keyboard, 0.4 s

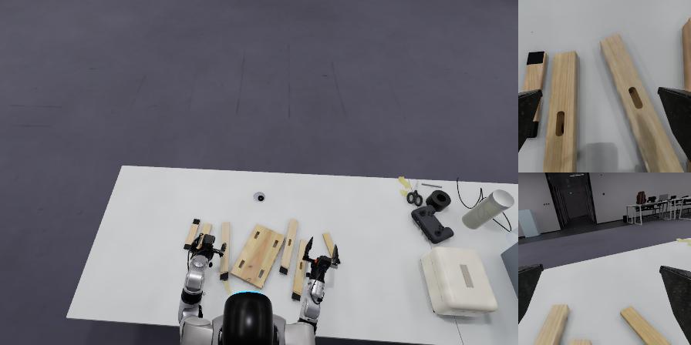R 262 1040 415, 28 -11 95, 95 15 -27, 85. L -152 1107 445, 15 61 78, 97 7 -24, 85. Camera 1207, 2 82 57, 100 -3 0

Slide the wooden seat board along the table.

L> d43 s20 k2 e3
